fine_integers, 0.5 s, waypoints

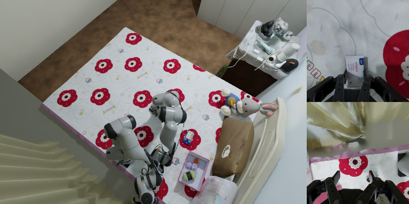R 348 -410 275, 0 -1 -100, -99 13 0, 82. L 254 -233 31, -1 -2 -100, 61 -79 1, 44. Camera 296 -279 1729, -24 32 -91, 80 60 0
34803,-40994,27526,20662,-23653,101,8194,25439,-23296,3090,29535,10129,-203,4356

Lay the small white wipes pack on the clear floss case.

34774,-41019,27538,20643,-23655,116,8185,25288,-22879,5191,29459,10263,-322,345
